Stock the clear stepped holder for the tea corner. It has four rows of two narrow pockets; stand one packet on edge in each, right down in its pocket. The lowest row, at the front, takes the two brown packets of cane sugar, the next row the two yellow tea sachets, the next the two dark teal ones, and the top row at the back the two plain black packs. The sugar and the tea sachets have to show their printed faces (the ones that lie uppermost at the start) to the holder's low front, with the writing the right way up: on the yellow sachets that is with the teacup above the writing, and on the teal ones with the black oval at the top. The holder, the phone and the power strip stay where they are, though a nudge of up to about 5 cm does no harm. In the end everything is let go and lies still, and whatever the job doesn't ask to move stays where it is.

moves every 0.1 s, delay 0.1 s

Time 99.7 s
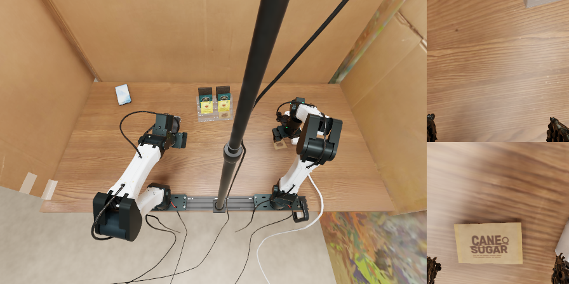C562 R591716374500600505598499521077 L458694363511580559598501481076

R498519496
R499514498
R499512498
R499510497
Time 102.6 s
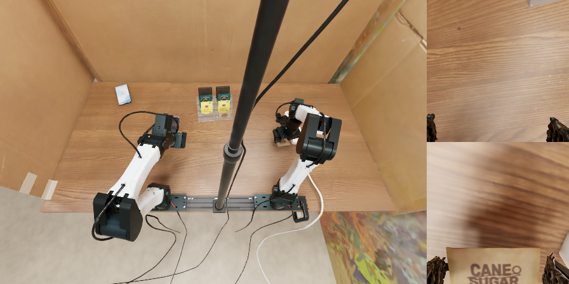C562 R590716374500600504597499522064 L456694362509581558599501484076

R481503500503501502500 L428482484502468500500
R474504500505502502500 L434482485502471500500
R470504500506502503500 L450482490503477500500
R466501503507503503500 L473485498503488500500
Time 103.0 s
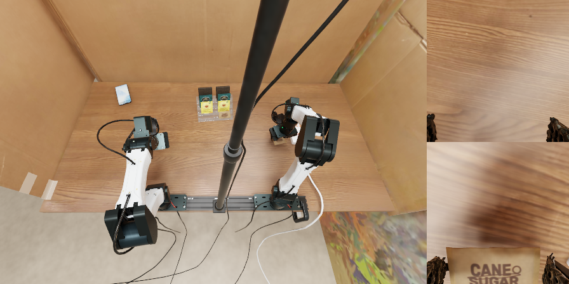C562 R585715376501599511597496525064 L434692357490582557599501517076

R466499505508503502500 L488487501503495500500
R465499507509503502500 L497489503
R465500507509504503500 L499490503
R467500507509504503500 L500490503
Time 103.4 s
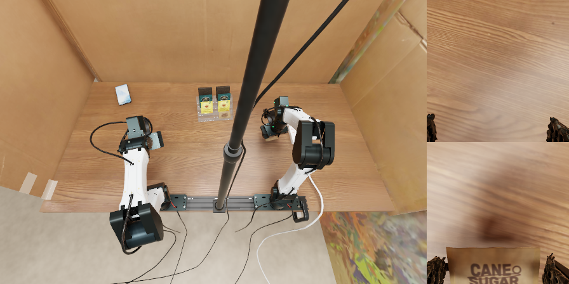C562 R573713381500597523596494527064 L429691356485581556597501524076

R467500506509505502500 L499490503
R468500506509505502500 L500491503
R469499506509505502500 L500495502
R471500507509506501500 L501498501
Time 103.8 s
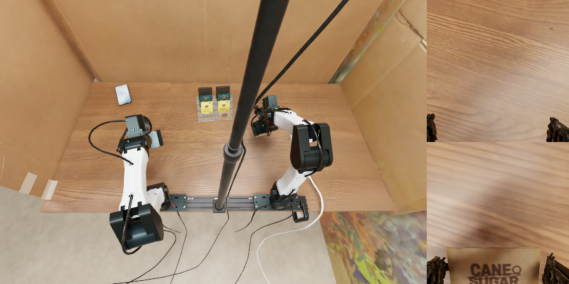C562 R561710386497593536596493527064 L429689357485580558597501524076

R472500507509506501500
R473505506508506501500
R474511505506506500500
R472506510508506501500
